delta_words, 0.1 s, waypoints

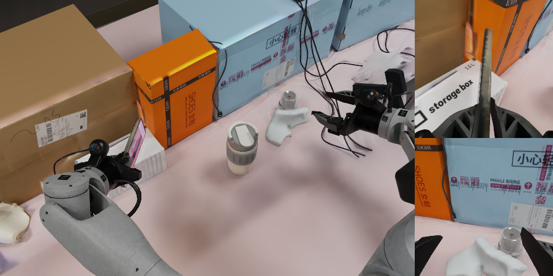R 297 862 792, -75 28 60, 62 0 78, 82. L -190 852 618, 23 54 81, 97 -12 -20, 11. Camera 1037, 0 79 62, 100 0 0

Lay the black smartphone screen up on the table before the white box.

L right 17 down 8 near 25 ccw 2 tipright 15 close 11
